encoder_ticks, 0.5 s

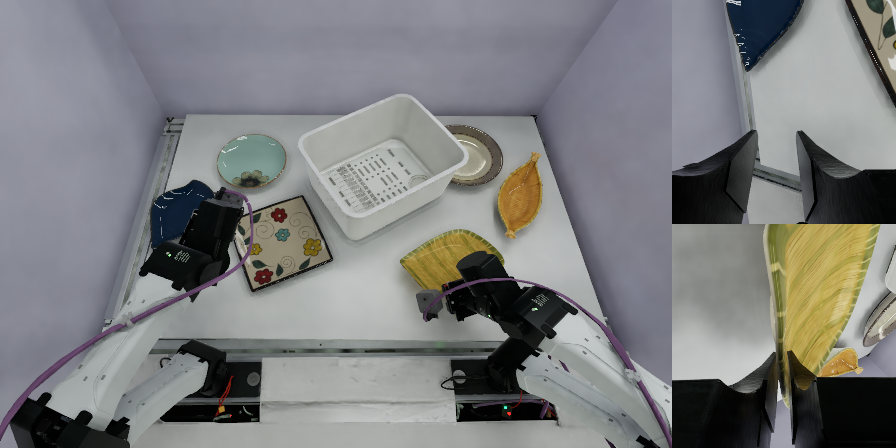R joints 37 39 27 -47 12 -73, 185 -251 81, 52 14 -84, 80 25 54, 7. L joints -21 53 46 -48 -37 10, 234 335 162, 64 40 -66, -11 -81 -58, 34. Camera -115 46 863, 50 -1 -87, -1 -100 0
2466,2487,2356,1510,2180,1222,7,1810,2656,2577,1499,1630,2166,34

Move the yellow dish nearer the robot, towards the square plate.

3038,2973,2637,1462,2575,1988,0,2033,2661,2596,1529,1660,1984,34
